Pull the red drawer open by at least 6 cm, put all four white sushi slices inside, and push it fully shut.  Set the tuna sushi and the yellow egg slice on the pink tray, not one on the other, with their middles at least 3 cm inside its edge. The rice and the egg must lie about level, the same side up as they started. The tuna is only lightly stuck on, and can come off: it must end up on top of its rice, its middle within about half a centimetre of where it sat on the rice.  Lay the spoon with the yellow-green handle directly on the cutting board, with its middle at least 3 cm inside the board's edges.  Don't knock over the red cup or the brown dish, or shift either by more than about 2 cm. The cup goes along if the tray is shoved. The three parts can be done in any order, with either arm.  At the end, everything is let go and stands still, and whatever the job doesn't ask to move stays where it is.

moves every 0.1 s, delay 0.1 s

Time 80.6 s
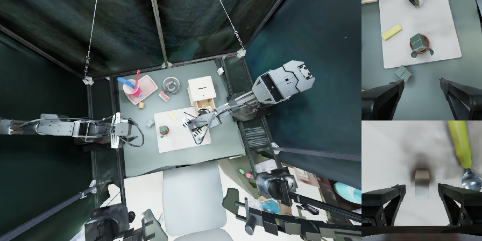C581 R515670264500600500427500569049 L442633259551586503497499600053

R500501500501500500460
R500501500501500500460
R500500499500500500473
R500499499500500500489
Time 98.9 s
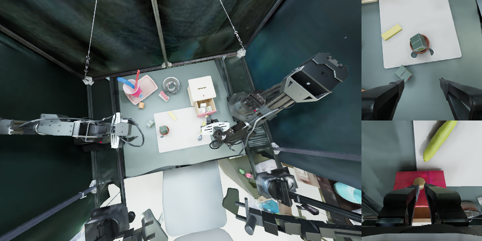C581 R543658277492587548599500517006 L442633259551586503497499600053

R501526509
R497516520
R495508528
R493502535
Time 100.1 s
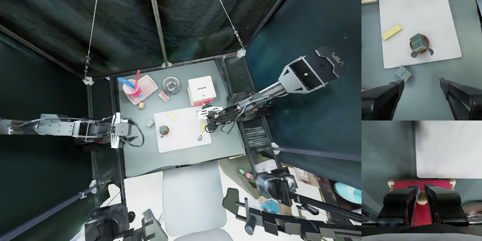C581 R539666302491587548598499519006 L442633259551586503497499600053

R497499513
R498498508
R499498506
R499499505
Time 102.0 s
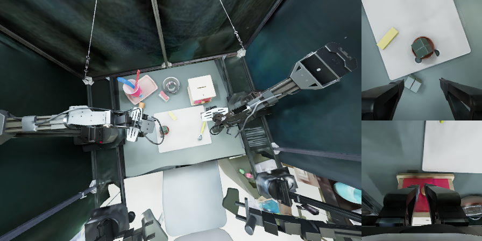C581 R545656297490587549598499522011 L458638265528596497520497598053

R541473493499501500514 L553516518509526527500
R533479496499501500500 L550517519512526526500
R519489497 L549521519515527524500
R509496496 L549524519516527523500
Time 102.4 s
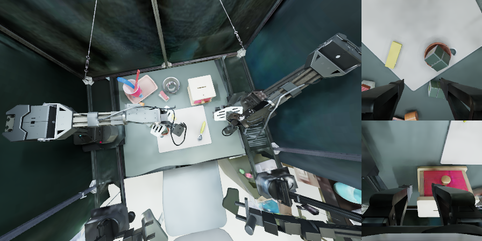C581 R557647296490587549598500520029 L477646272494600505551499586053

R503501495 L543528519517524520500
R502502494 L537531519517521517500
R501502494 L525527514514516510500
R501502494 L514522510510511506500
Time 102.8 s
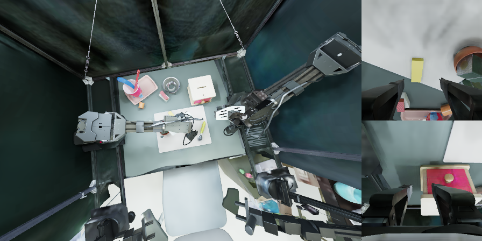C581 R559646296491587549598500519029 L491661278473592528574501567053

R500502495 L507508506506506502500
R500501496 L505497502503503500500
R500501497 L504490501
L504487499
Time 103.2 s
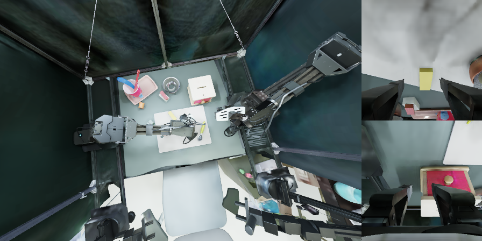C581 R559646295490587548598500520030 L493667280470588536578501562053

L503487499
L502487499
L502489499
L502489500
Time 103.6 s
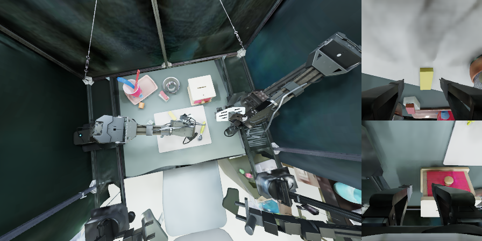C581 R559647295491587548598499520030 L493667280471588537579500562053

L502491500
L501494500
L501497500
L500499499
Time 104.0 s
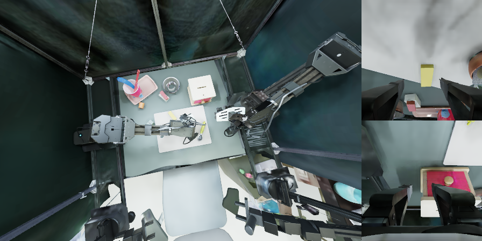C581 R559647295491587548598499520030 L493665280472589537579499562053

hold
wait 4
L492507507
L485513512500499500500
L481519513
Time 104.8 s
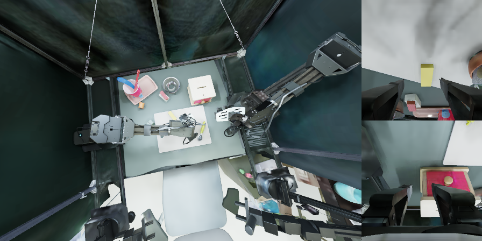C581 R559647295490587548598500520030 L493665280473589537579499561053

L482520513
L488519509
L492518506
L494516504
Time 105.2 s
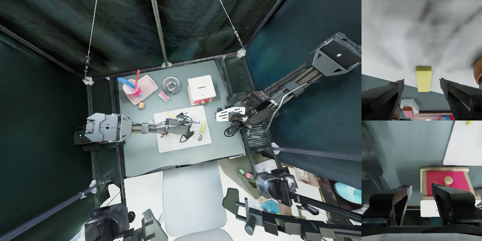C581 R559647295490587548598500520030 L489670283474589537579498561053

L494516504
L495516503
L494516504
L493515503500499503500
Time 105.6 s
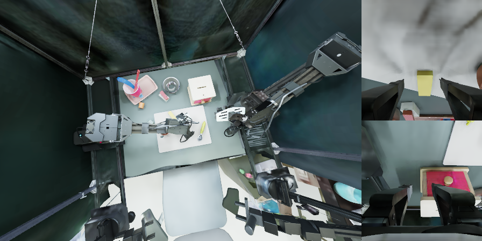C581 R559647295490587548598500520030 L489672283475590537579497561053

L493513503500499503500
L493512503500499503500
L493511503500498503500
L493511503500498503500
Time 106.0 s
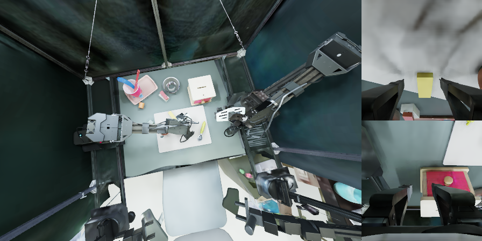C581 R559646295490587548598500520030 L489673283475590537579497561053

L494511503500498503500
L494509503
L496505502
L496505502
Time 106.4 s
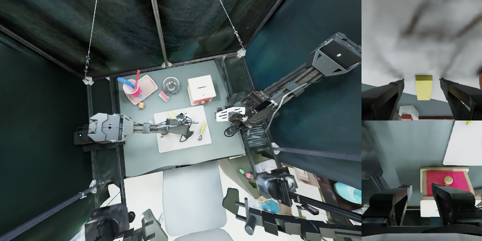C581 R559646295490587548598500520030 L489674283474589537579498561053

L497505502
L497504502
L497503502
L497504503
L497505502
L497504503
L498504502
L497504502
L497504503
L497504502
L497505502
L497504502
L497502502500500501492
L497499503500500501492
L498500502500500501460
L499499502500500500463
L501499503500500500477
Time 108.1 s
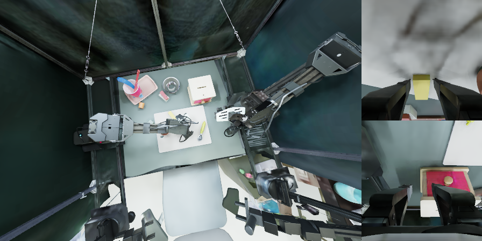C581 R559646295490587548598500520030 L488675283472589537579499562028

L501499502500500500486
L501499503500500500486
L501499503500500499486
L501500503
L501499502
L501499502
L501499502
L501499502
L501500502
L501499502
L501500502
L501499502
L501499502
L500500502
L501499502
L501499503
L501499502
L501500502
L501499502
L502490503
L504481503
L504472504
L506466501
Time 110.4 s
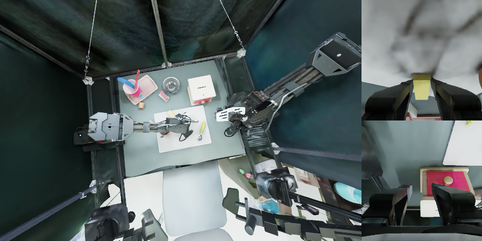C581 R559646295490587548598500520030 L487673285470588536578500562024

L506463505500498497490
L506464510500496497490
L502464525500491497490
L499463537500488497490
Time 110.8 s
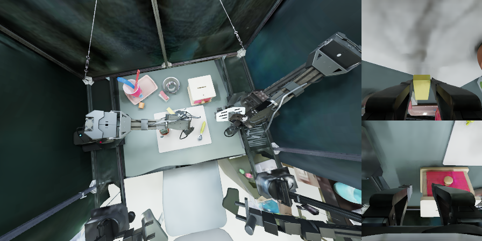C581 R559646295490587548598500520030 L487665288468588535575501566024

L492461552500483497490
L488459560501480497490
L480464564501476497490
L475470565501474498490
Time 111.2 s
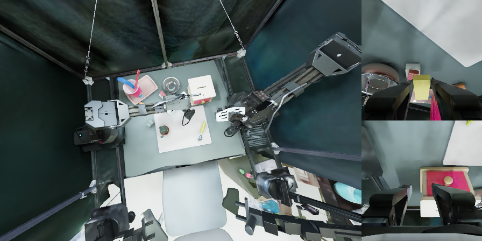C581 R559646295490587548598500520030 L482654308462588528559500581024

L468478562500472499490
L463483560500471499490
L457488555500471498490
L453493551501471498490
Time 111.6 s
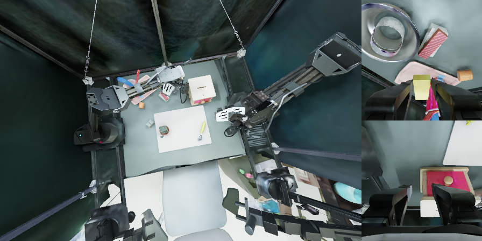C581 R559646295490587548598500520030 L469648332455588513527500596024

L451501541501473498490
L451508535501475499490
L455517523500479499490
L459522514500482499490
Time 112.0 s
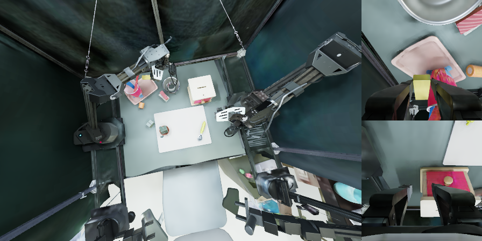C581 R559646295490587548598500520030 L450651348453588498493499600024

L467524506501485499490
L474523501501488498490
L482523496501491498490
L486524495501492498490
